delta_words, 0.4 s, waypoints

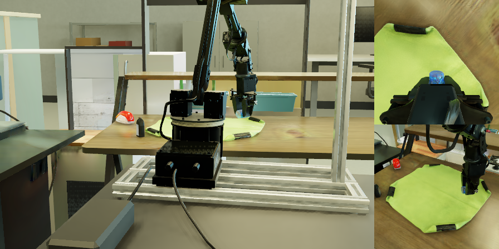R 146 206 1214, 5 100 5, 55 2 -83, 20. Camera 250, 0 19 98, 100 1 0

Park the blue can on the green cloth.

R left 7 down 17 near 3 cw 2 close 11
